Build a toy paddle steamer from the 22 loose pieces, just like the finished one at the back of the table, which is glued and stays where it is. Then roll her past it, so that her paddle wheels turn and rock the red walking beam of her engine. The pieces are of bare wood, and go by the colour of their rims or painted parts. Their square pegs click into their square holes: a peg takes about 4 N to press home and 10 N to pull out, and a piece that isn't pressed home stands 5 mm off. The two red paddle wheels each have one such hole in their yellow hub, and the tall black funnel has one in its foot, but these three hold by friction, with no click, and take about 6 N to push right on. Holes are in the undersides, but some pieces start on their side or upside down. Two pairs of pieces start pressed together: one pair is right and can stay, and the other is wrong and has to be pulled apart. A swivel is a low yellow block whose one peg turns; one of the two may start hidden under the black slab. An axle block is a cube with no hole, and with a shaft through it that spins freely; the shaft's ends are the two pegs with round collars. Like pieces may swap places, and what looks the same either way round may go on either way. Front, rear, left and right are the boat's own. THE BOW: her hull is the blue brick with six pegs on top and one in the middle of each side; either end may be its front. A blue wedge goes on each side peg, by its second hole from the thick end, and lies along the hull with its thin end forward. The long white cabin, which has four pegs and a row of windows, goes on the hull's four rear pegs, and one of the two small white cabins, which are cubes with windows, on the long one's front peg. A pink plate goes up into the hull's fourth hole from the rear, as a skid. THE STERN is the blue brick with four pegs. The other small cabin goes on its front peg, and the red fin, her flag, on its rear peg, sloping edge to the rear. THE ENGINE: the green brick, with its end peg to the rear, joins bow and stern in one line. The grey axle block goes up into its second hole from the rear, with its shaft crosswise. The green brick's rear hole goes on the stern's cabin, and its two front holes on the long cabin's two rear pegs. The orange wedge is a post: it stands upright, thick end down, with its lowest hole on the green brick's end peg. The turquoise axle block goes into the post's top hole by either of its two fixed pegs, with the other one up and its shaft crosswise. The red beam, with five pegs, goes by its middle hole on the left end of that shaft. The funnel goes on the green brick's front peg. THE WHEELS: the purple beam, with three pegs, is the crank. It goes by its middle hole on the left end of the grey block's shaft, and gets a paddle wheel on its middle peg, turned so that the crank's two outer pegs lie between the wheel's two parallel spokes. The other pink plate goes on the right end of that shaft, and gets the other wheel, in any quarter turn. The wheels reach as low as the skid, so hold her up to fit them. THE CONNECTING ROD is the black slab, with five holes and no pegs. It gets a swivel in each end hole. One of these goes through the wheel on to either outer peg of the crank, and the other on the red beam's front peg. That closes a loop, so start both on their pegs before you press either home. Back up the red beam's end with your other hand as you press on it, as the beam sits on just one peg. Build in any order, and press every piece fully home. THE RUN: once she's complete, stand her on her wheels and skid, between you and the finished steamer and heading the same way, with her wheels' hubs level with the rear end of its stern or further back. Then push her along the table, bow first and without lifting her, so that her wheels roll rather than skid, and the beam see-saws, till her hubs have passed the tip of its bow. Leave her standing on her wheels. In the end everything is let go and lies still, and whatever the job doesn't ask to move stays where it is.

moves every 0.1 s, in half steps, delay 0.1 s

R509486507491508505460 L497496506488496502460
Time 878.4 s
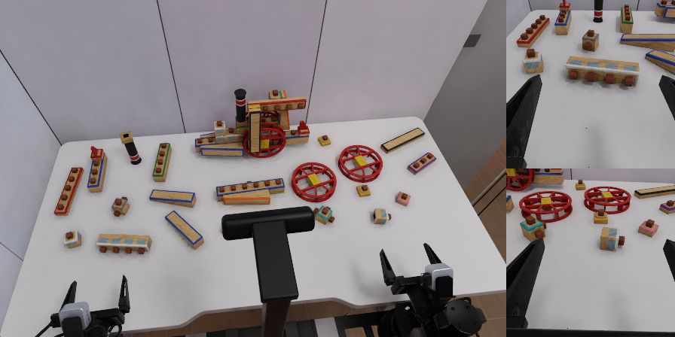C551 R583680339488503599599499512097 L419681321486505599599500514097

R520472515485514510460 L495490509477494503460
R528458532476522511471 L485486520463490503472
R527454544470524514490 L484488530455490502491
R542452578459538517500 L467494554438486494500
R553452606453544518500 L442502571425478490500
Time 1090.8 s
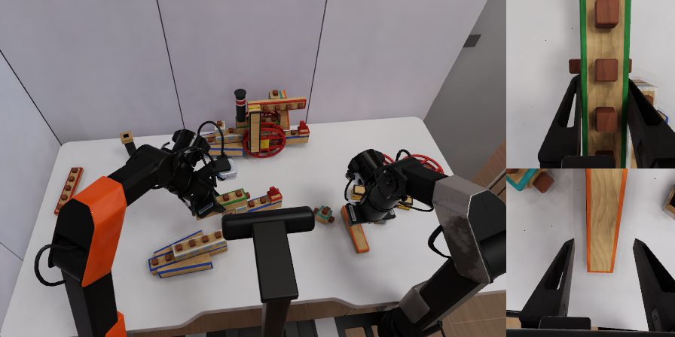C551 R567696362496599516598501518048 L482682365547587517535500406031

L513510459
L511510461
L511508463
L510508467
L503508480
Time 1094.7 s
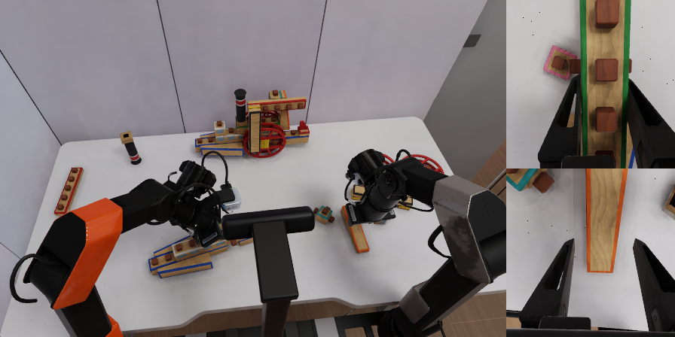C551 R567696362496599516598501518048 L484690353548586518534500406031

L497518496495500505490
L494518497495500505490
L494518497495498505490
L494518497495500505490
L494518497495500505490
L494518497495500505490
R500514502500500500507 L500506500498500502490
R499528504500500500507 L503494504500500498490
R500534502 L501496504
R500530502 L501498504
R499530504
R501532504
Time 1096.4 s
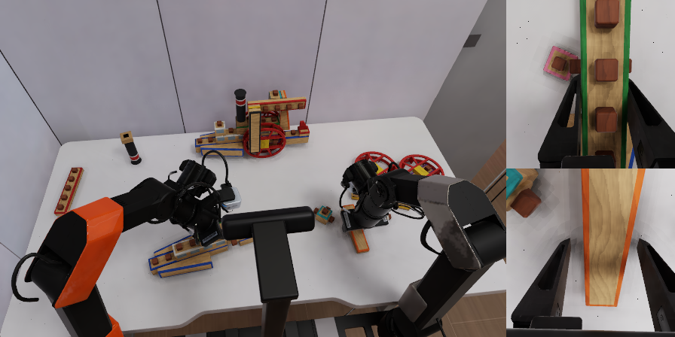C551 R566707364496599517598501518054 L484690354548586517534499406031

hold
hold
R500502500500502500460
R500502500500502500460
R500500500500500500460
R500500498500500500470
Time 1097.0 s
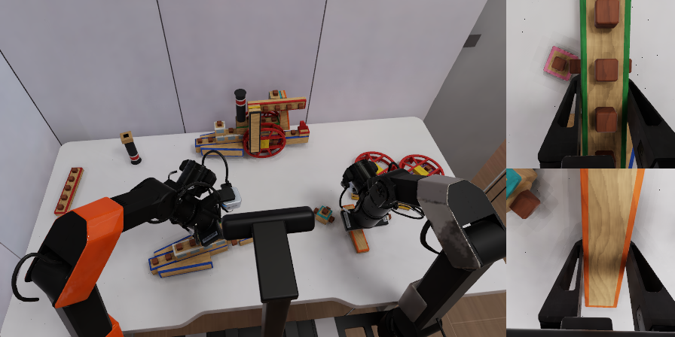C551 R566707364496599517598501518031 L484690354548586517534499406031

R500500498500500500470
R500500500500500500470
R500480500
R498462500
R497456504
R497456506
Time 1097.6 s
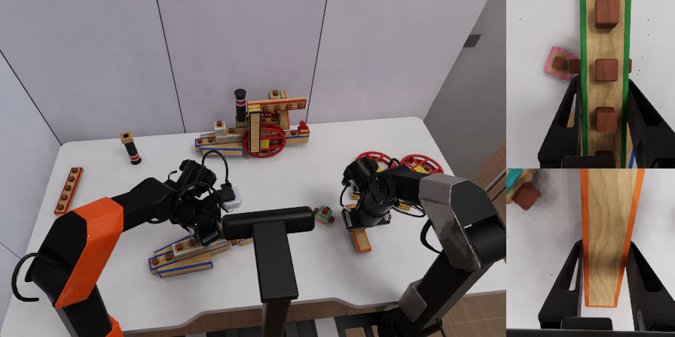C551 R567704363497599514598500517031 L484690354548586517534499406031

R497472504
R497486504
R498494502
R498496502
R498496502
R498496502
R498496502
hold
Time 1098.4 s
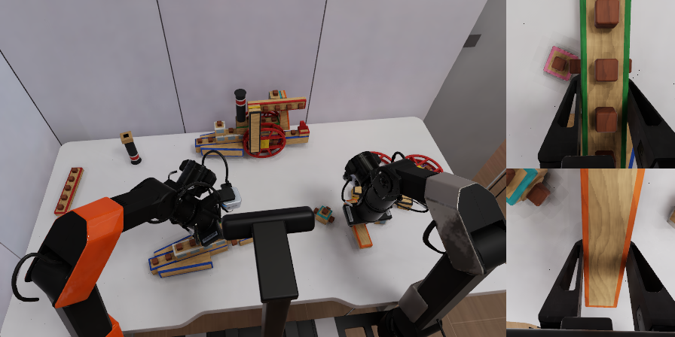C551 R566700364496599516598501517031 L484690354548586517534499406031

hold
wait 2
L500500500500500500521
L500500500500500500521
L500500498500500500517
hold
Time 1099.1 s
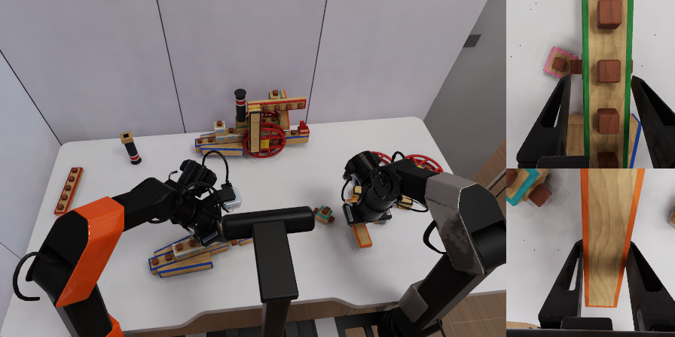C551 R566700364496599516598501517031 L484691354548586517534499406050

hold
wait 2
R498490502498484498490 L486476496
R496480503497468496490 L475454493
R493466509495448493490 L470428500504500501500
R493458509493436493490 L469416504506498503500
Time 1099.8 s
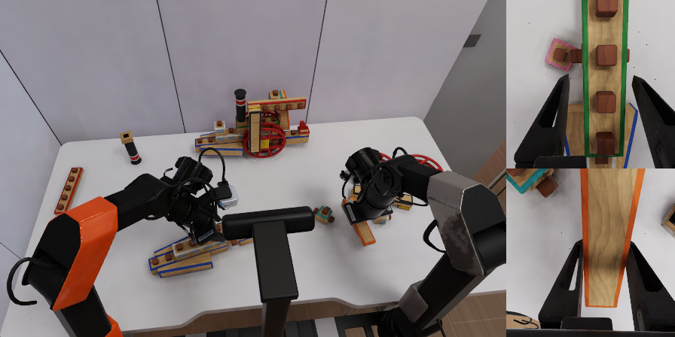C551 R566696364496599515594498534031 L481686353546587516534499406051

R493466509493430495490 L456430541512498514500
R493476507491426495490 L442448573519498525500
R495488505491426495490 L425488597518496535500
R493494505492426497490 L414522606515496542500
R495498505492428499490 L400540602510494546500
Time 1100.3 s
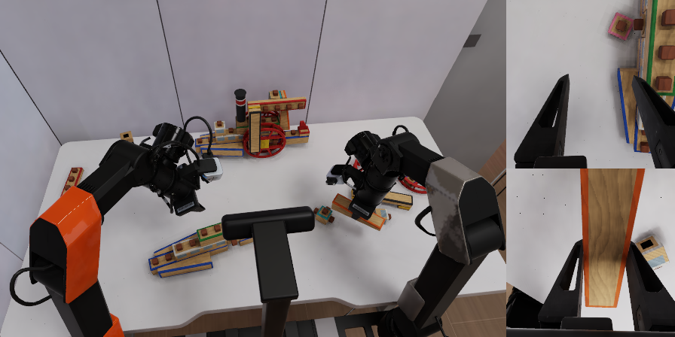C551 R564689365495600506551497586031 L467672367530591530532521407051

R493498505492428499490 L395542593506496545500
R495500505492426501490 L386538584502498545500
R493502505492424503490 L379536577500498546500
R495502505492426503490 L372534566494496546500
R495502505493428505490 L369534558490496545500
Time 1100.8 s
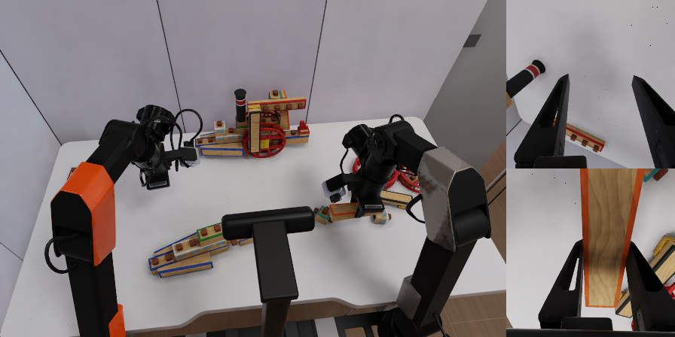C551 R563687365493600497482502598031 L440678388491592538519539410051

R495500505493428507490 L365532549486496547500
R495500505493428507490 L364534539484496546500
R495504505495436509490 L361532528478496544500
R496506503495444509490 L359530518476496543500
R498520502495466505490 L356528509472494541500
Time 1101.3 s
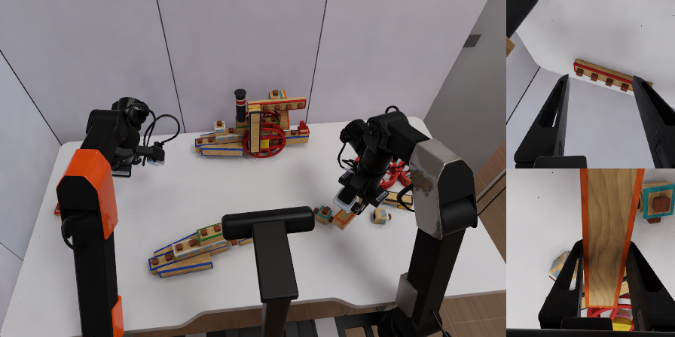C551 R561686366491599489425501567031 L406682398454584529503534406051

R500534502498486502490 L359530498467494540500
R500530500498494500490 L380544490464494532500
R502516498 L405562486463494521500
R500506500 L441568486466496510500
R500504500 L469568488473498503500
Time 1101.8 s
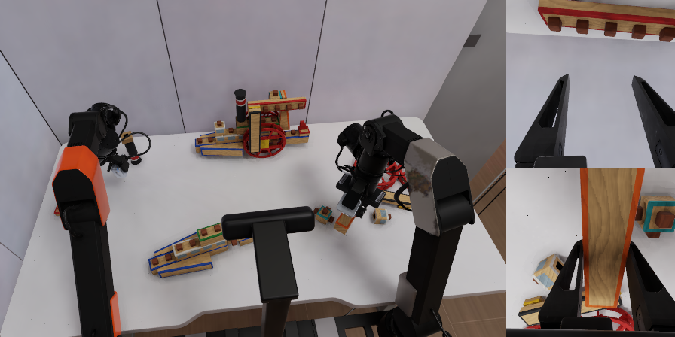C551 R561690366491599487418501558031 L378688396431572507500509400051

L487544492484500502500
L497522496492500501500
L500506500
hold
hold
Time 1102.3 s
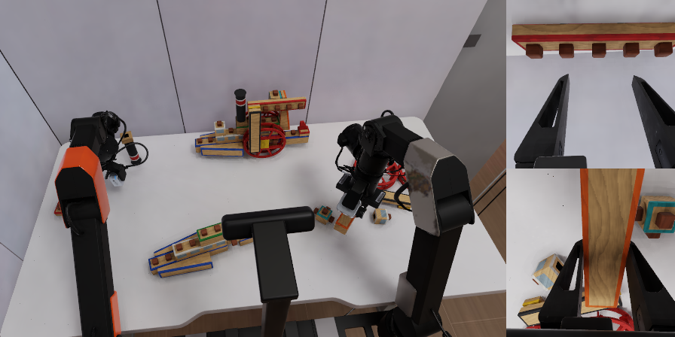C551 R561691366491599486418501558031 L375694395430571500501500400051

L500504498
L500504500
hold
hold
hold
hold
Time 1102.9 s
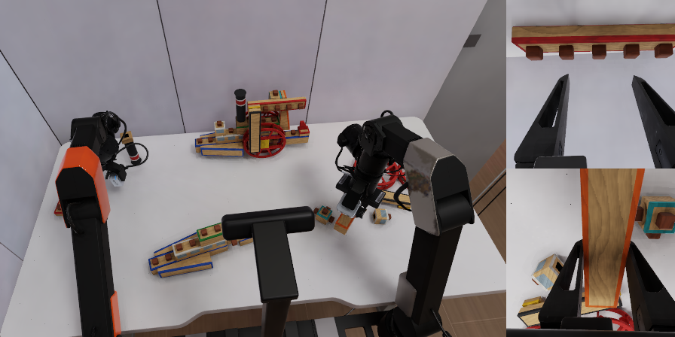C551 R561691366491599486418501558031 L375695395430571499501499400051

hold
R478504497
R458508495
R449510491
R451508492
R452506494
R454506494
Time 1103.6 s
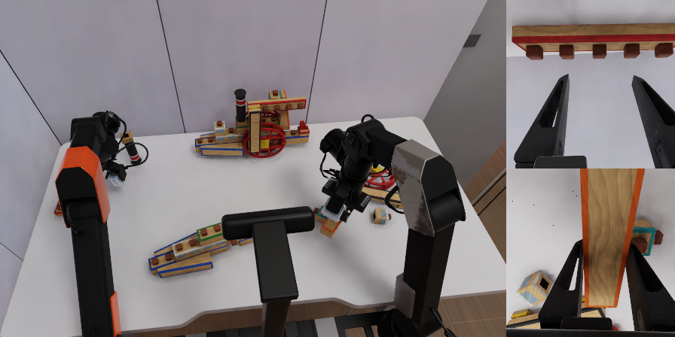C551 R552693364492599486418501558031 L375695395430571499501500400051

R456506496
R458506495500500502490
R462506495
R464506495
R478508499498500500490
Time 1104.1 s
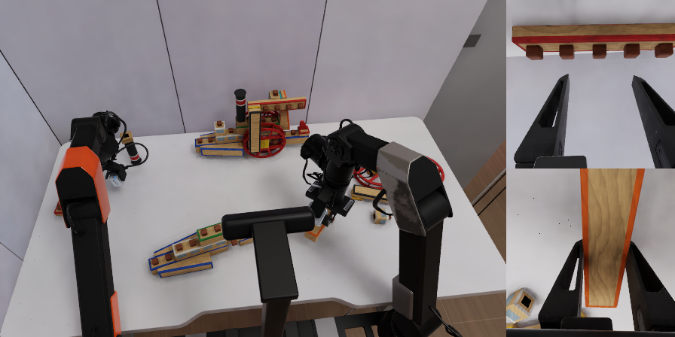C551 R542694363491599486418501558031 L375695395430571499501500400051

R492512499
R498508500
hold
hold
hold
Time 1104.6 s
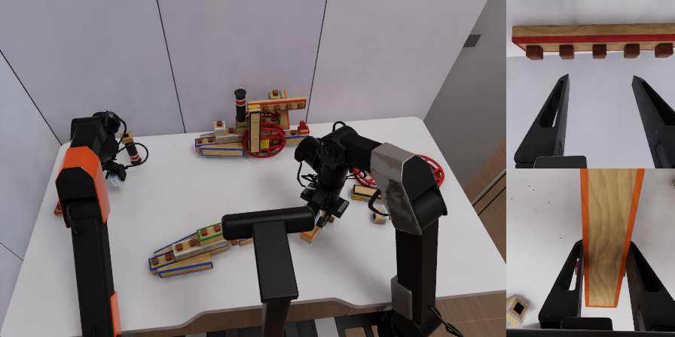C551 R540696363491599485418502557031 L375695395430571499501500400051

R500502500
R500502500502502502490
R500504500
R502504500
R502506500
R500506500
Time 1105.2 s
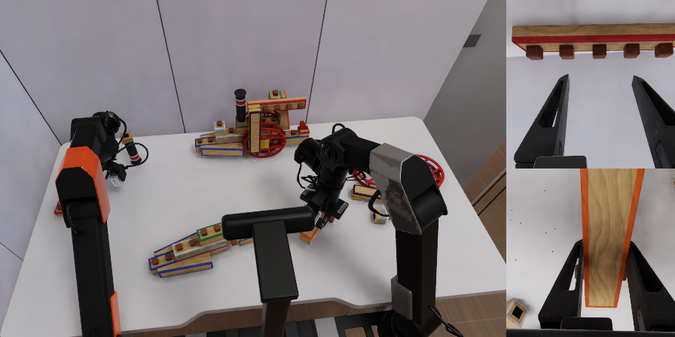C551 R540697363491598485418501558031 L375695395430571499501499400051

hold
hold
hold
hold
R502506500
R502510500498498500490
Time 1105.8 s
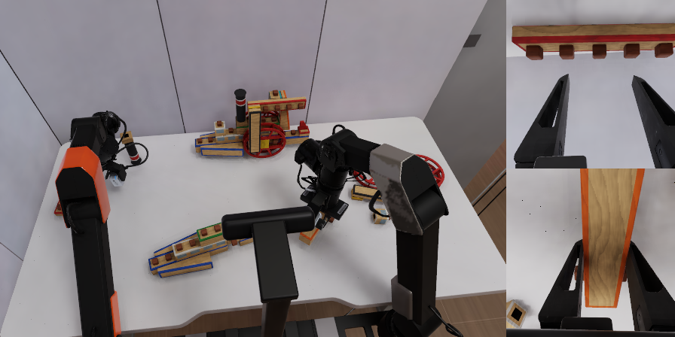C551 R540698363491599486418501558031 L375695395430571499501499400051

R502514500
R500520500
R500518500
R502512500
R502508500
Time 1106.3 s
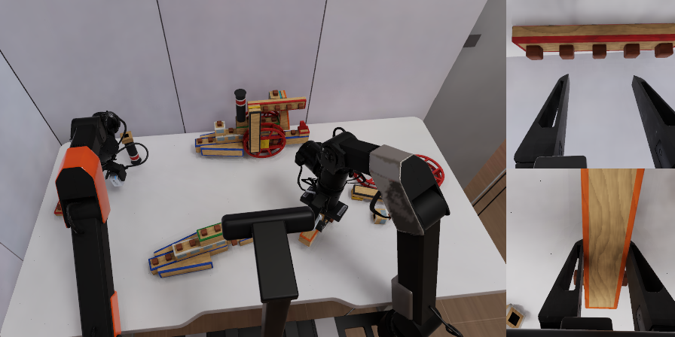C551 R540699363490598486418500558032 L375695395430571499501499400051

R502508500
R502508500
R502508500
R502508500
R502508500
R502508500
R502508500
R502506500
R502506500
R502506500
R502506500494500499490
R502506500492500501490
R502506500492500499490
R502506500
R502506500
